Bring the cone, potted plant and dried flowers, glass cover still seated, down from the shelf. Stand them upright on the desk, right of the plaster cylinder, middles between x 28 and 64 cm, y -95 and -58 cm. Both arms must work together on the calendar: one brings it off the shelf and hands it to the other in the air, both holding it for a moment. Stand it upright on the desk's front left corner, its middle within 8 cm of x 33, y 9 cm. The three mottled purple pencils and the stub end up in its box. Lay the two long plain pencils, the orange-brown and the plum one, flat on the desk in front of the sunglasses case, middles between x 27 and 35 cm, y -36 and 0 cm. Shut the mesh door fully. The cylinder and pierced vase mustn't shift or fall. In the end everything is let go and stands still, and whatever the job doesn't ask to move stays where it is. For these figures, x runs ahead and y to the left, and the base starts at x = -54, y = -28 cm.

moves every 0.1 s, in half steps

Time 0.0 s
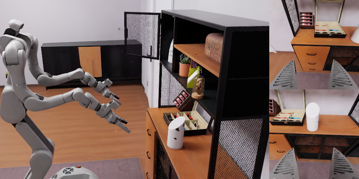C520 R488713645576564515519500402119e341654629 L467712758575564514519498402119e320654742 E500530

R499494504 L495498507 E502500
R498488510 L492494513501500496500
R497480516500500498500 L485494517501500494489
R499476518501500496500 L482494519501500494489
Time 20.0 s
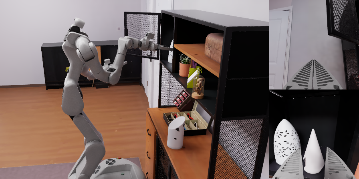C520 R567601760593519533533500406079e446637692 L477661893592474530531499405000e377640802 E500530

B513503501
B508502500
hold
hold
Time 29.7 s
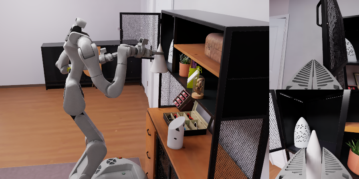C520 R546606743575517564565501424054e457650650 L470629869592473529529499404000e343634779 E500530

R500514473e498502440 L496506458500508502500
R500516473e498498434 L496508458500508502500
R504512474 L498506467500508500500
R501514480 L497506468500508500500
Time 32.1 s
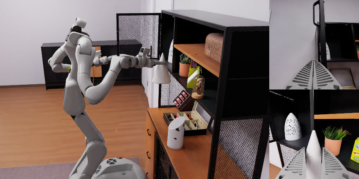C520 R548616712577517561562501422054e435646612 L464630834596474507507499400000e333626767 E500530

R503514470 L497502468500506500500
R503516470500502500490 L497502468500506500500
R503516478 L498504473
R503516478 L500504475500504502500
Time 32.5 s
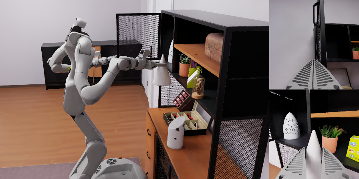C520 R548618707577517561562501421054e430645609 L464630829596473504504499400000e332626765 E500530

R505514472500502500490 L503502470500506502500
R506516468498504501490 L502504466501506502500
R503518470 L502506466501506502500
R503518472 L502504467500506502500
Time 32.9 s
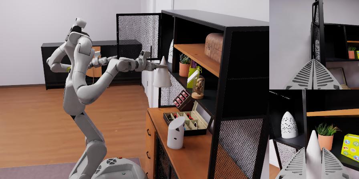C520 R549620701578518560561501421054e425644606 L464630823597474500500499400000e331625763 E500530

R503518472500502500490 L504504468500506502500
R505516470 L504504466499506504500
R503514478 L502504474501506502500
R506514477500504500490 L504506476501506502500
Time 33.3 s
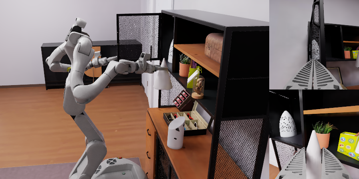C520 R549622696579517559560501420054e420643605 L465630818597475497496499400000e330624763 E500530

R507514473500506500490 L507506473500506502500
R505516470500508500490 L508504467500506502500
R505518470500506500490 L508506467501506504500
R505516470500506500490 L507506469501506504500
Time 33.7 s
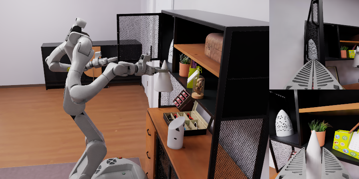C520 R550624691581517556556501417054e416643605 L466630813597476493492499400000e330623762 E500530

R507518471500506502490 L509504469499506504500
R507518471500506502490 L509504469499506504500
R506514477 L506506477
R505514479500506500490 L509506480500504502500
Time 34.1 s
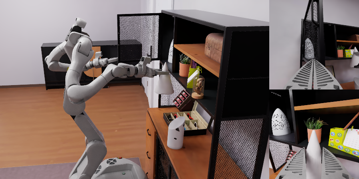C520 R551627686583518553554501416054e412642605 L468630807597477490489499401000e329622762 E500530

R506514475500508498490 L513506479
R507516473500508500490 L518504476501506502500
R504520474500506502490 L518502476501506502500
R507520471500506500490 L521502474500506502500
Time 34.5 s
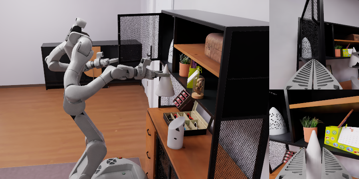C520 R552629681585518549550501413054e408642606 L471631803597478486485499401000e329622762 E500530

R507518469500508500490 L521504474
R505518470500508500490 L519504474500504502500
R506514477 L515502481
R505516479500506500490 L516502483501504502500
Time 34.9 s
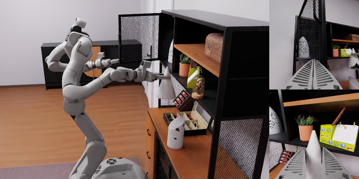C520 R554632676588517545546501411054e405642606 L474631798596479484483499401000e330623763 E500530

R506516475500506500490 L519502480501506502500
R505518472500506500490 L522502476501506502500
R505518472500506500490 L524502477500506502500
R505518470498508500490 L524502477
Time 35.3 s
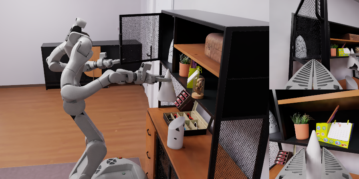C520 R555634671589517541542501409054e402642607 L478631794596480480479499402000e331624764 E500530

R505518470498508500490 L524504477501504502500
R505518472500508502490 L522502478501504502500
R505516481 L516502483
R505516481500504500490 L520502486500504500500
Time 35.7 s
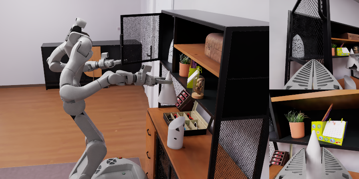C520 R556637666591517537538501407054e400642608 L481632790596481478477499403000e332625765 E500530

R504518474500506500490 L524502485500504502500
R505518472500508500490 L528504484501504502500
R504520474500508500490 L527504482501506502500
R504520474500506500490 L527502482
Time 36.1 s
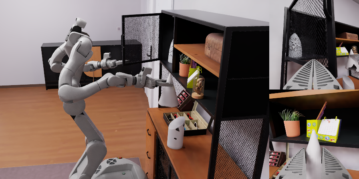C520 R557639661593517533533502406054e398642609 L486632787595482475474499403000e334628768 E500530

R505520472500506502490 L527502482501504502500
R505518472498506501490 L527502482
R504514476498506500490 L522502487500504500500
R504514476498506500490e490504514 L523500489500504500500
